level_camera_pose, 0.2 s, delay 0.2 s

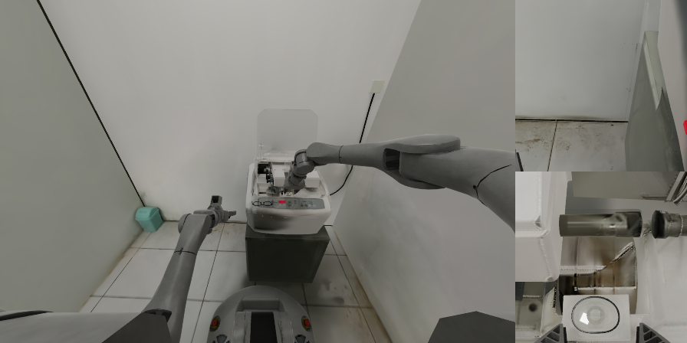R 198 553 701, 3 87 50, 100 -1 -3, 49. L -190 647 623, 2 66 75, 100 -2 -1, 119. Base. Camera 1452, 0 51 86, 100 -1 0
R550638425503587550600499497049 L453662406502566575600498499119 B500500500

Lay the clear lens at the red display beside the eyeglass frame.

R549638426502587550600499496050
